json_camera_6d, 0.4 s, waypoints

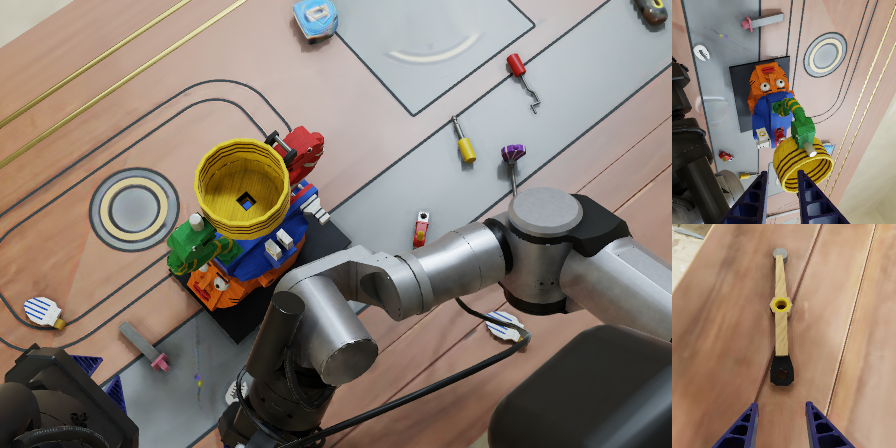R -110 320 1120, -35 81 47, -86 -48 17, 31. L -210 136 840, -2 -14 99, -67 -74 -12, 21. Camera 1201, 0 -34 -94
{"right": {"position": [-0.110, 0.320, 1.120], "rotation": [-0.365, 0.347, -0.864, -0.862, -0.477, 0.173], "gripper": 0.031}, "left": {"position": [-0.210, 0.136, 0.840], "rotation": [-0.744, 0.663, 0.077, -0.667, -0.735, -0.117], "gripper": 0.021}}

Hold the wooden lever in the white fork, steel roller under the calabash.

{"right": {"position": [-0.118, 0.339, 1.131], "rotation": [-0.366, 0.329, -0.870, -0.862, -0.473, 0.183], "gripper": 0.031}, "left": {"position": [-0.210, 0.136, 0.840], "rotation": [-0.744, 0.664, 0.079, -0.668, -0.735, -0.116], "gripper": 0.019}}
